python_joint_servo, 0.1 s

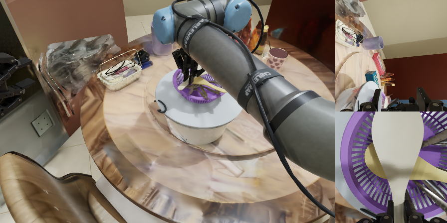R joints -73 -109 -71 -92 97 64, 620 -218 306, -6 7 -100, -73 -69 0, 15. L joints -55 -65 -126 -30 23 -46, 507 202 489, 80 -56 -24, 14 -23 96, 50. Camera -4 -23 854, 66 -13 -74, -19 -98 0
right.servo_j([-1.267, -1.897, -1.241, -1.614, 1.690, 1.117])
right.gripper.move(0.015)
left.servo_j([-0.954, -1.129, -2.197, -0.522, 0.406, -0.806])
left.gripper.move(0.050)

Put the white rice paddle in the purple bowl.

right.servo_j([-1.267, -1.897, -1.274, -1.580, 1.690, 1.117])
right.gripper.move(0.000)
